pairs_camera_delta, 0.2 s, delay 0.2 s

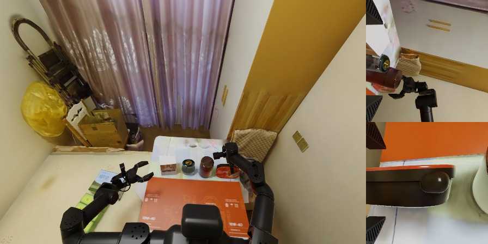R 398 396 1248, 24 82 52, 5 -55 84, 108. L -209 312 1047, 87 -31 38, 49 43 -76, 108. Camera 1237, 0 -70 -72

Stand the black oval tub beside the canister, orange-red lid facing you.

R: position x=+1 y=-3 z=-3 rotation rx=-0.1 ry=+0.6 rz=+0.0 | L: position x=+0 y=+0 z=+0 grip=-1
